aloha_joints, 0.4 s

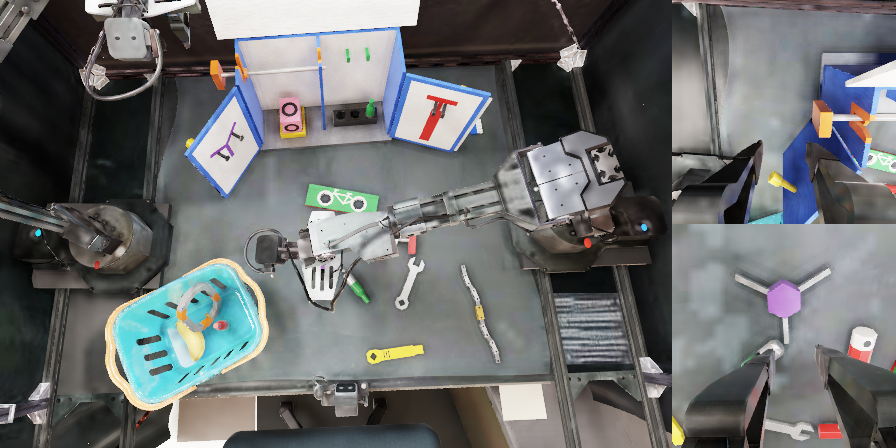R joints 8 32 -19 -1 76 12, -71 31 89, 0 2 -100, 100 -7 0, 26. L joints 55 -4 -8 0 101 140, 275 264 293, 0 -1 -100, 4 -100 1, 32. Camera -182 14 814, 25 -1 -97, -5 -100 -1
[0.959, -0.069, -0.134, -0.001, 1.761, 2.441, 0.50, 0.146, 0.551, -0.332, -0.013, 1.319, 0.207, 0.40]

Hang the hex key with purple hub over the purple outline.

[0.959, -0.069, -0.134, -0.001, 1.761, 2.441, 0.51, 0.154, 0.556, -0.316, -0.011, 1.319, 0.210, 0.40]
